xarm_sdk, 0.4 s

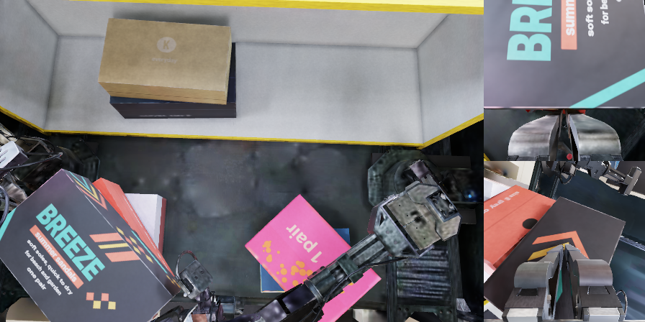R -315 130 300, -10 91 -40, -35 34 87, 0. L -107 374 319, -41 -33 -85, -72 69 7, 0. Camera -147 -29 989, 20 1 -98, 4 -100 0
right.set_servo_cartesian([-315.5, 129.7, 300.1, 114.7, 16.6, -166.1])
right.set_gripper_position(0)
left.set_servo_cartesian([-106.6, 373.9, 318.8, 175.0, -31.1, -131.6])
left.set_gripper_position(0)

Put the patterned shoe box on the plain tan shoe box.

right.set_servo_cartesian([-232.1, 109.9, 339.3, 113.0, 16.0, -163.8])
left.set_servo_cartesian([-97.5, 356.9, 346.4, 175.5, -33.0, -124.1])
